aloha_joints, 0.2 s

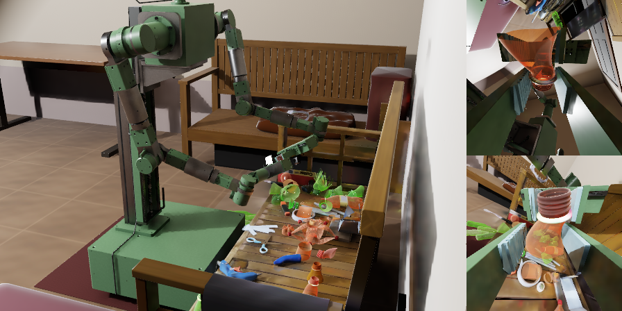R joints 102 -99 -91 -59 77 72 -139, 472 41 239, 18 97 -15, 85 -8 51, 44. L joints -107 -104 84 -63 -68 107 -45, 464 48 270, -33 -94 -5, 79 -31 53, 30. Torso joints 582. Base. Camera 873 -1655 916, -31 89 -34, 94 34 0
[-1.863, -1.819, 1.467, -1.093, -1.186, 1.869, -0.788, 0.35, 1.775, -1.731, -1.580, -1.025, 1.348, 1.258, -2.422, 0.52, 0.582, 0.000, 0.000, 0.000]

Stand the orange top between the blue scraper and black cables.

[-1.868, -1.819, 1.467, -1.096, -1.186, 1.866, -0.782, 0.28, 1.775, -1.731, -1.580, -1.025, 1.348, 1.258, -2.422, 0.46, 0.582, 0.000, 0.000, 0.000]
